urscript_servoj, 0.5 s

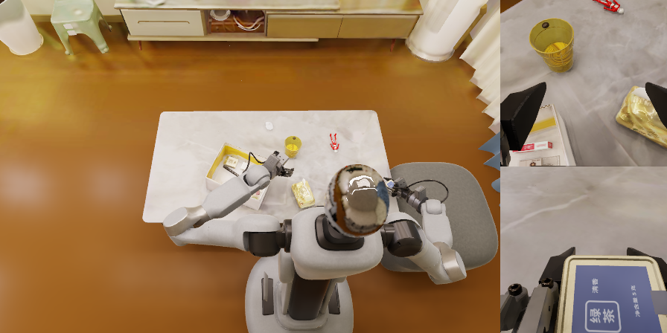R joints -77 46 36 66 26 10 -49, 436 -439 43, 72 47 -50, 55 -84 0, 46. L joints 36 -30 19 -126 -60 41 -13, 442 84 237, 56 -50 -66, -69 -72 -4, 87. Camera -263 254 1584, 45 0 -89, 0 -100 0
servoj([-1.3437, 0.7995, 0.6339, 1.1553, 0.4616, 0.1745, -0.8546]) # right
rq_move(136) # right
servoj([0.6345, -0.5293, 0.3369, -2.2031, -1.0434, 0.7070, -0.2224]) # left
rq_move(30) # left

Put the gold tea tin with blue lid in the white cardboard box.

servoj([-1.4055, 0.6980, 0.6879, 1.3525, 0.5078, 0.0631, -0.9195]) # right
rq_move(254) # right
servoj([0.4307, -0.5516, 0.5033, -2.1378, -1.0310, 0.7141, -0.0991]) # left
rq_move(31) # left
